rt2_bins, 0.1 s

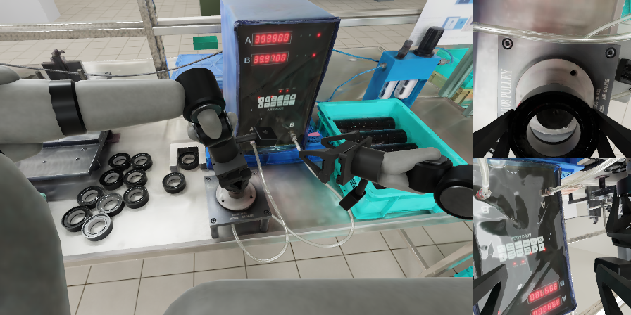R 433 -111 220, 70 64 -30, -64 76 13, 79. L 419 61 144, 7 -25 -97, -96 -27 0, 67. Base. Camera 66 62 564, 70 -1 -71, -1 -100 0

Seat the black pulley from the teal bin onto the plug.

0 128 128 128 128 128 128 27 128 128 126 128 128 128 96 128 128 128
